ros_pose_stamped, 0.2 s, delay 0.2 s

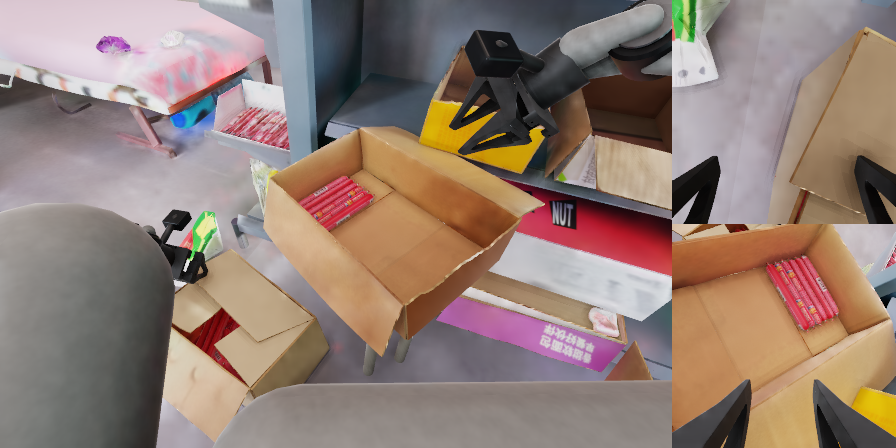R 452 -113 664, 19 60 -77, 93 13 33, 39. L 520 399 281, 40 -15 -91, -26 -96 5, 86. Base. Camera 64 58 901, 69 0 -72, -1 -100 0
right_pose: {position: {x: 0.4517, y: -0.1129, z: 0.6638}, orientation: {x: -0.580, y: -0.743, z: -0.315, w: 0.117}}
right_gripper: {position: 0.0393}
left_pose: {position: {x: 0.5201, y: 0.3992, z: 0.2810}, orientation: {x: 0.968, y: -0.124, z: 0.211, w: 0.051}}
left_gripper: {position: 0.0859}
base: {forward: 0.0000, left: 0.0000, turn_left: 0.000}

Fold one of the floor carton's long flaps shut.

right_pose: {position: {x: 0.4517, y: -0.1129, z: 0.6641}, orientation: {x: -0.580, y: -0.742, z: -0.315, w: 0.116}}
right_gripper: {position: 0.0404}
left_pose: {position: {x: 0.5197, y: 0.3976, z: 0.2791}, orientation: {x: 0.968, y: -0.125, z: 0.210, w: 0.054}}
left_gripper: {position: 0.0864}
